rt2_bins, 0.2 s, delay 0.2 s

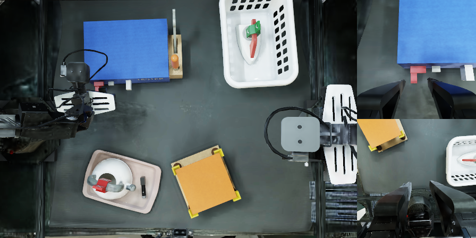R -4 -226 338, 0 25 -97, 100 1 0, 30. L 114 242 68, 50 0 -87, 2 -100 1, 35. Camera 0 -2 857, 4 1 -100, 0 -100 -1

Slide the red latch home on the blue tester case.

0 128 128 128 128 128 128 137 128 115 126 129 128 128 113
